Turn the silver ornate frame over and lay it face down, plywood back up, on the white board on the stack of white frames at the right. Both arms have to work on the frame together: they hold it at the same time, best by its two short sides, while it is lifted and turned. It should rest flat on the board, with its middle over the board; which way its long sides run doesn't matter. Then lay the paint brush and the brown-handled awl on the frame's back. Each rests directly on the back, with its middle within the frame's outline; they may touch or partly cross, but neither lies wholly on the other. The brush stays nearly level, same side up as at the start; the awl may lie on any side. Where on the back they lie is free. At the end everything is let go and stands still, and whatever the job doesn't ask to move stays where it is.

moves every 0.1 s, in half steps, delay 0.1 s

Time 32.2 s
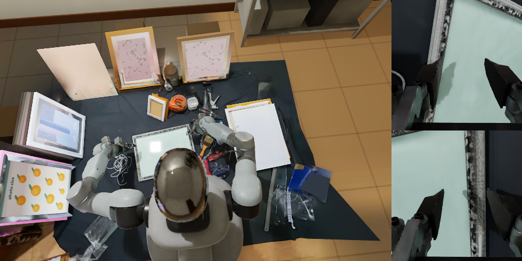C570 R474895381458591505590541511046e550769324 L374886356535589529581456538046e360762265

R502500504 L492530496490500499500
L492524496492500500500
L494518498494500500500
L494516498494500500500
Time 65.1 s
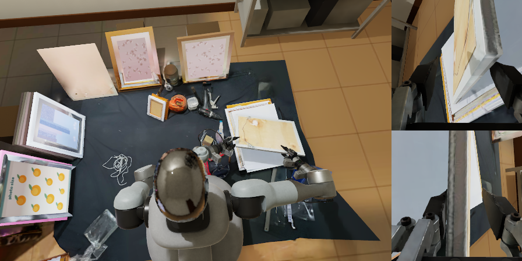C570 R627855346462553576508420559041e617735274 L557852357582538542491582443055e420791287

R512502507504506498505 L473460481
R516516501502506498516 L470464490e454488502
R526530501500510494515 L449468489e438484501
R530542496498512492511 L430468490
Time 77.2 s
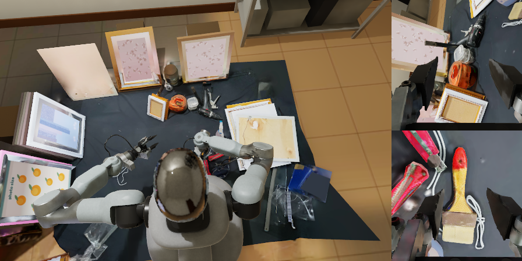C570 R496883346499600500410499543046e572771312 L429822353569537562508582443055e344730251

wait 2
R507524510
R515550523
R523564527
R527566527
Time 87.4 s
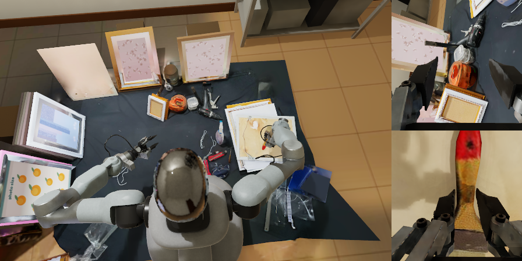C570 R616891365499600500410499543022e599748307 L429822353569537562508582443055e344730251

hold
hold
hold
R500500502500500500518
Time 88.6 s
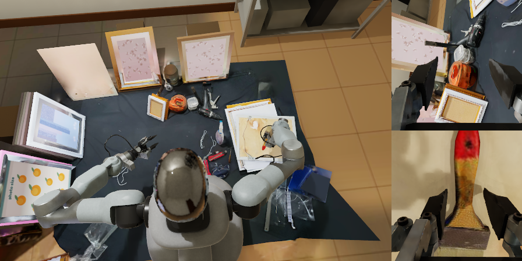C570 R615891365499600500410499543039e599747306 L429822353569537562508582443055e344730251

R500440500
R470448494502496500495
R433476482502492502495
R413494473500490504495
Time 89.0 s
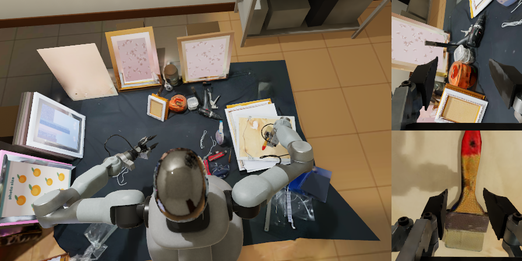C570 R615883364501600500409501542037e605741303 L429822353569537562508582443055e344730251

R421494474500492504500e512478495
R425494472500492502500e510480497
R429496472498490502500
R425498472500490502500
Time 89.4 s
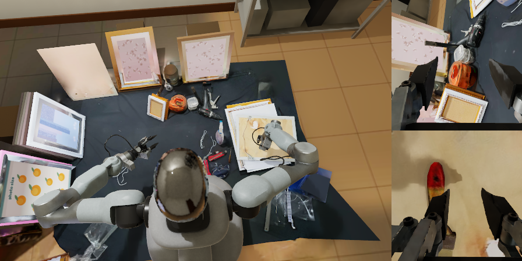C570 R600882358500600500407500537034e608737300 L429822353569537562508582443055e344730251

R427498472500490502500
R428500468500490502500
R430500468500492502500
R428500466498492500500
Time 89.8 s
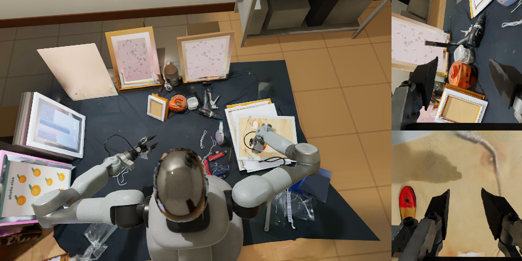C570 R587882353500600501405500531034e609736299 L429822353569537562508582443055e344730251

R429500470498492500500
R423502470500490502500
R422502468500490502500
R426502468500490502500
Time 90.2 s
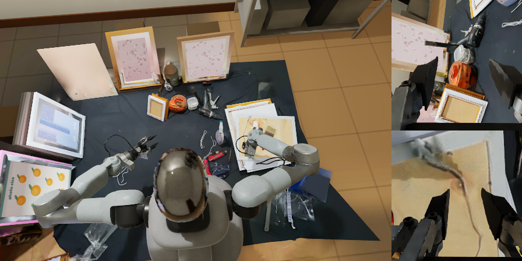C570 R574882348501600501404500527034e608737300 L429822353569537562508582443055e344730251

R425504472500490502500
R429510470498492502500
R431512470498492502500
R455508482
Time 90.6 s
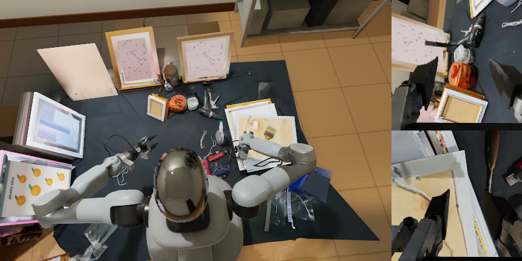C570 R561883342500600500402500522034e606740301 L429822353569537562508582443055e344730251

R465510486
R469512488500496500500
R465512484
R473510489e492518498
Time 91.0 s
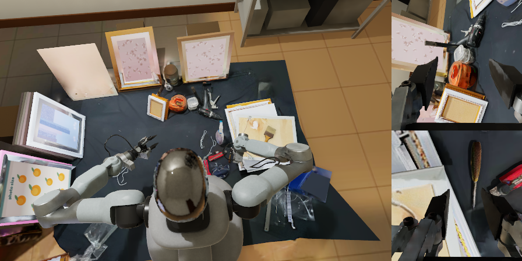C570 R554885339500600500402500519034e604743303 L429822353569537562508582443055e344730251

R478510491e494518496
R478508495502498502500
R480506497
R480506495500496500500
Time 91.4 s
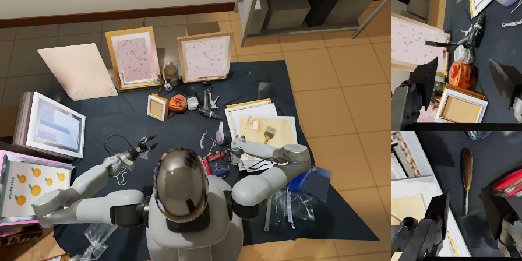C570 R551887338500600500402500518034e603746303 L429822353569537562508582443055e344730251

R480506495
R482506495
R492504498
R496502498
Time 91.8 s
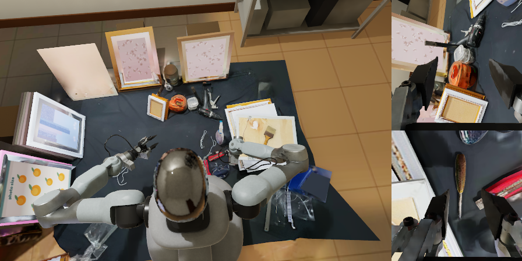C570 R548887337500600500401500517034e602747303 L429822353569537562508582443055e344730251

hold
hold
R500518500
R502536500500502500500
R506546498
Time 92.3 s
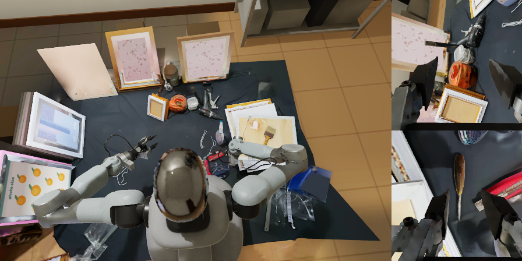C570 R548889337499600500401499517034e601748304 L429822353569537562508582443055e344730251

R508546500500504500500
R506544500
R504540500
R502534502
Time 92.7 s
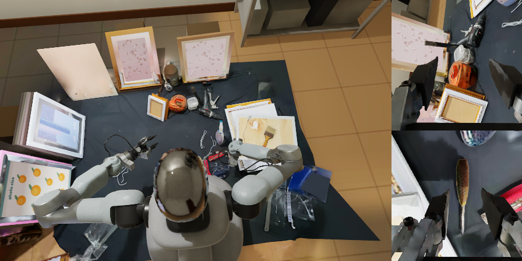C570 R549898336499600500402499519034e598753304 L429822353569537562508582443055e344730251

R502528502
R500520502
R500514500
R500510500
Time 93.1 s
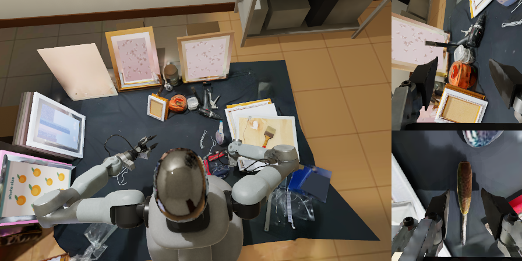C570 R549903337499600500402499519034e595756305 L429822353569537562508582443055e344730251

R500506500
R498504500500500500466
R498502502500498500466
R498502502500498500475
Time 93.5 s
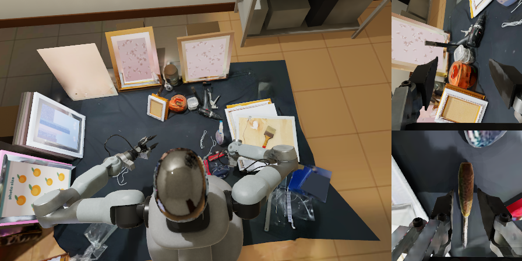C570 R549904337500600500402500519020e595756305 L429822353569537562508582443055e344730251

R498500500500500500486
R498500500500500500486
R498500502500500500486
R498488500
R498476500
R500456502
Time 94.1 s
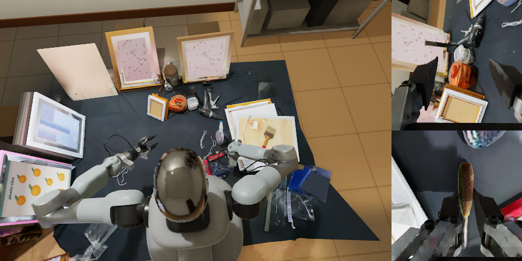C570 R549903336500600500402500519015e595755305 L429822353569537562508582443055e344730251

R502444504
R498426504
R496416502e539458476
R494444502e527476479
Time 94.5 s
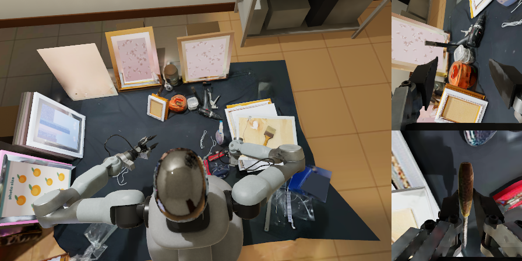C570 R550891336501600500402501519015e600750304 L429822353569537562508582443055e344730251

R492478502
R498498496
hold
hold
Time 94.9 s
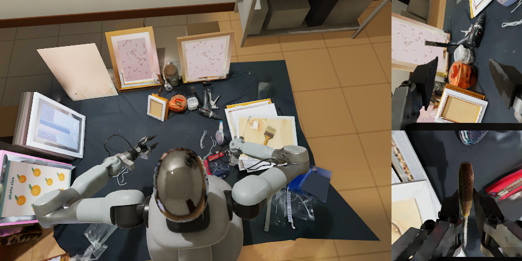C570 R548887337500600500402500519015e603747301 L429822353569537562508582443055e344730251

hold
hold
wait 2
R526470505
R553442513
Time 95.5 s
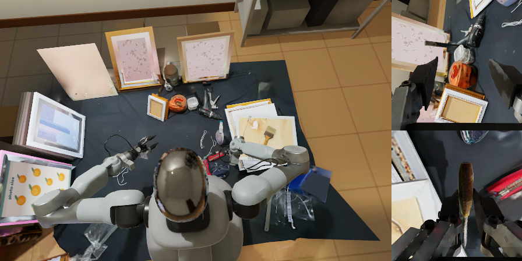C570 R550886336500600500402500519015e604746301 L429822353569537562508582443055e344730251

R571452526
R567476526
R559492519
R569496522
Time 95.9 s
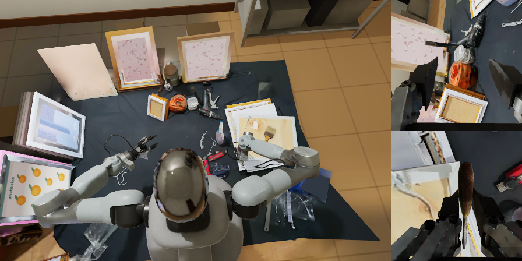C570 R562878340499600500402499519015e609739297 L429822353569537562508582443055e344730251

R569500522
R571500522
R571502520
R573504520
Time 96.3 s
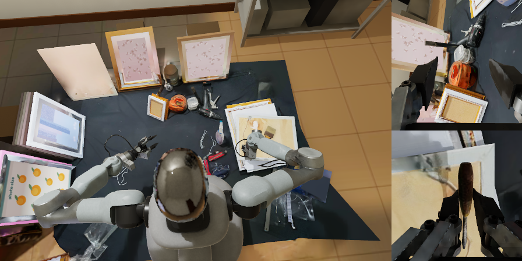C570 R574878343499600500402499518015e611736295 L429822353569537562508582443055e344730251

R571504518
R565516517
R557526517
R551530513
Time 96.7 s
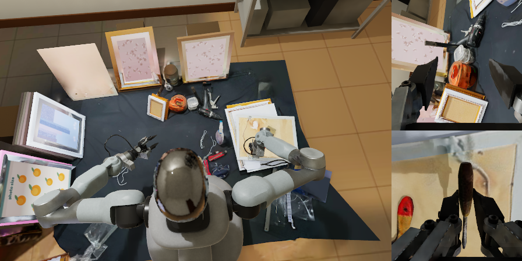C570 R587880347499600500402499519015e612735294 L429822353569537562508582443055e344730251

R538524508
R520524503
R506526500
R498526500
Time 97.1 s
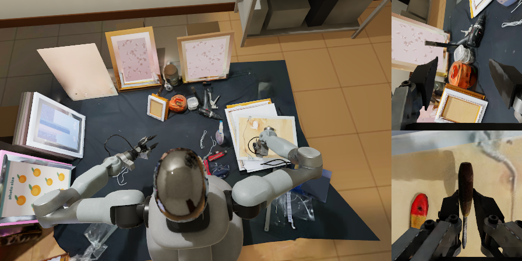C570 R593885348500600500402499519015e610737296 L429822353569537562508582443055e344730251

R500522502
R500518502
R500516500
R498516500
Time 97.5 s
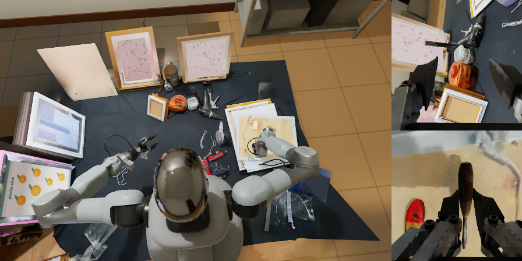C570 R593888348499600500402499519015e609740297 L429822353569537562508582443055e344730251

R500518500
R498514502e491502516
R500508502e493498514
R500502504
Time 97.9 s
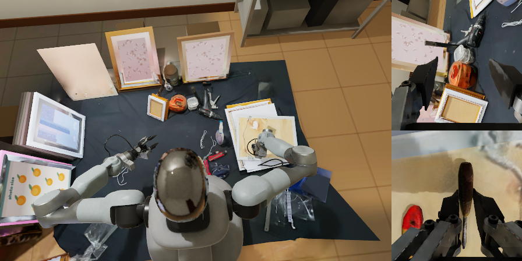C570 R593891348500600500402500519015e608741298 L429822353569537562508582443055e344730251

R498502504
R498500504
R498500504
hold
hold
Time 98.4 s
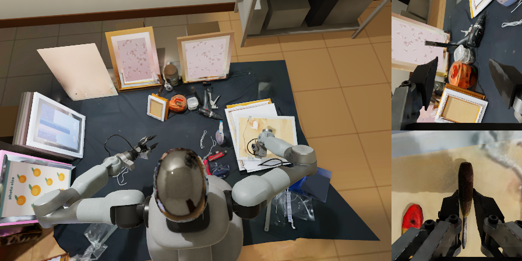C570 R593891348500600500402500519015e607741299 L429822353569537562508582443055e344730251

R498500502500500500518
R500500500500500500518
R500500500500500500516
R502500500500500500507
R502500500
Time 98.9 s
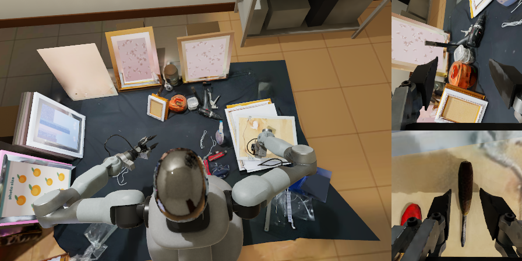C570 R592891348499600500402499519031e607740299 L429822353569537562508582443055e344730251

hold
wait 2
R500470498
R500440498
R500414492
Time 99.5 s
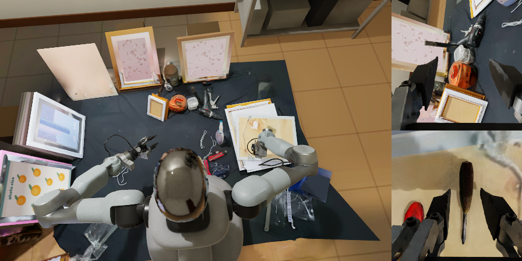C570 R593888348500600500402500519032e609738298 L429822353569537562508582443055e344730251

R493402484
R494398472
R492398468
R491438479
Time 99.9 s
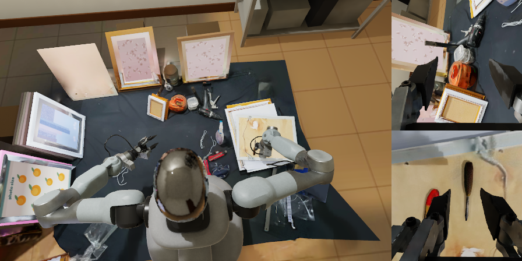C570 R594869344501600500402501519032e616727289 L429822353569537562508582443055e344730251

R490476493
R492498500
hold
hold
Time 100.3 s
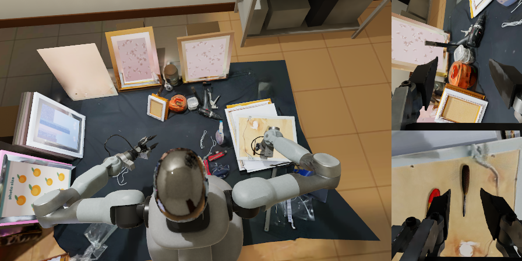C570 R593864342500600500402500519032e618722285 L429822353569537562508582443055e344730251

hold
hold
hold
hold
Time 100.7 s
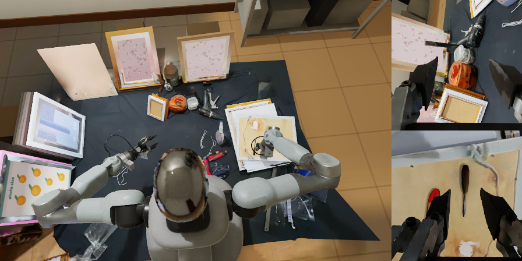C570 R593864342500600500402500519032e618722285 L429822353569537562508582443055e344730251

hold
hold
hold
hold
